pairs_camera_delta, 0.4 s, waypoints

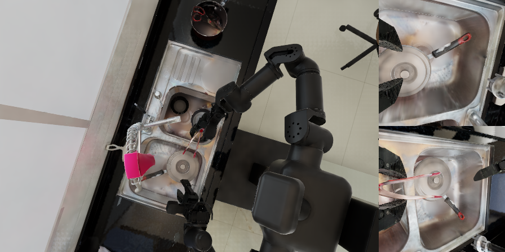R 35 62 1253, -40 56 73, -88 -45 -15, 37. L -47 308 1269, -35 -32 88, 28 -93 -23, 50. Camera 1532, 0 -5 -100

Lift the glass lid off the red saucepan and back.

R: position x=+54 y=-122 z=+27 rotation rx=-4.3 ry=+5.1 rz=+0.4 grip=+1 | L: position x=+11 y=-19 z=+37 rotation rx=-7.7 ry=-9.3 rz=+25.6 grip=-1
